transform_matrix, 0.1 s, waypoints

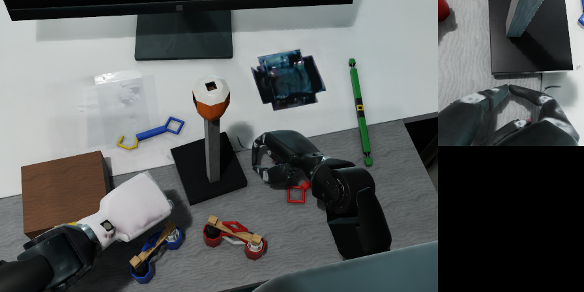R 492 -66 44, 11 53 -84, 98 9 19, 0, tips 3 97 170, 6 123 180, -7 91 119, -27 92 121, -46 95 119. L 407 128 109, 24 -11 -97, 31 -93 18, 0, tips 14 113 161, 16 140 167, 22 103 108, 41 105 108, 58 110 104. Camera 107 80 868, 47 -10 -88, -20 -98 0
right matrix: -0.175 0.978 0.110 0.492 0.845 0.092 0.526 -0.066 0.505 0.186 -0.843 0.044; gripper: 0.000; thumb: 0.003 0.097 0.170; index: 0.006 0.123 0.180; middle: -0.007 0.091 0.119; ring: -0.027 0.092 0.121; little: -0.046 0.095 0.119
left matrix: 0.921 0.311 0.236 0.407 0.343 -0.933 -0.110 0.128 0.186 0.182 -0.966 0.109; gripper: 0.000; thumb: 0.014 0.113 0.161; index: 0.016 0.140 0.167; middle: 0.022 0.103 0.108; ring: 0.041 0.105 0.108; little: 0.058 0.110 0.104

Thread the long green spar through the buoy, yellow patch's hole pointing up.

right matrix: -0.183 0.973 0.143 0.502 0.847 0.082 0.525 -0.102 0.499 0.217 -0.839 0.082
left matrix: 0.923 0.303 0.239 0.407 0.336 -0.936 -0.108 0.128 0.190 0.180 -0.965 0.109; thumb: 0.014 0.112 0.161; index: 0.016 0.139 0.166
